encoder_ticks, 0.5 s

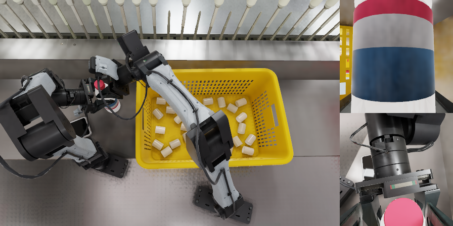R joints 54 129 117 -43 -53 -45, 211 279 206, -43 76 -49, 88 47 -5, 62. L joints 50 89 45 -66 58 -67, 223 279 118, 54 -68 -49, 78 62 -1, 60. Camera -1 -7 830, 31 7 -95, 32 -95 3
2657,3515,3384,1560,1445,1537,62,2618,3062,2559,1298,2711,1281,60

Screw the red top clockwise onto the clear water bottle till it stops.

2651,3522,3401,1562,1432,1523,62,2616,3067,2564,1297,2689,1285,49
